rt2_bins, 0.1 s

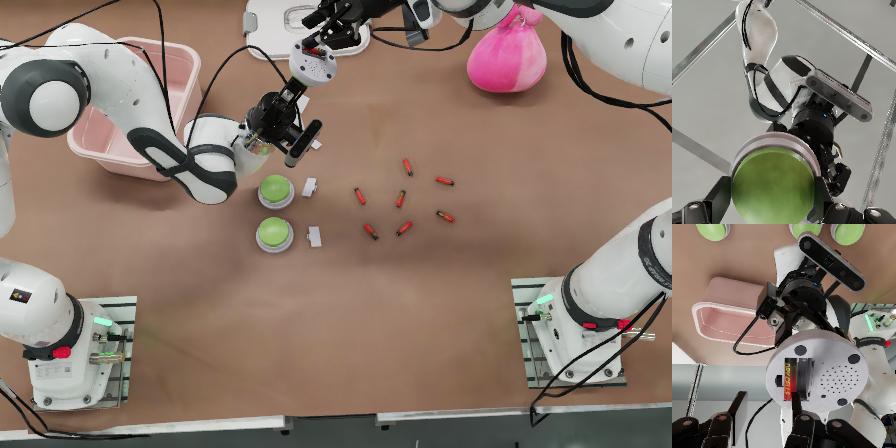R 383 -5 465, -2 80 -60, -100 -2 1, 36. L 344 5 412, 1 -50 87, 85 -46 -27, 67. Camera -272 -23 1195, 39 -1 -92, -5 -100 -1

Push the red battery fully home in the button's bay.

0 128 128 129 128 128 128 146 128 128 128 128 128 128 172
